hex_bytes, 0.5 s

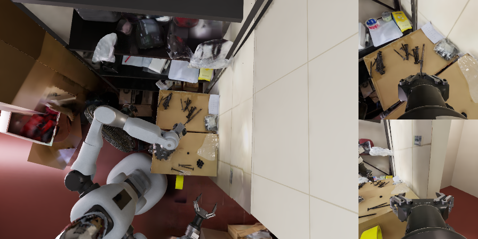R 184 1236 -327, 52 29 81, 84 0 -54, 102. L 33 1322 117, 28 89 36, 78 0 -62, 3. Camera 1415, 0 99 12, 100 0 0

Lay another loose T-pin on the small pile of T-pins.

8008008008008008000009836748F693380D585FFF
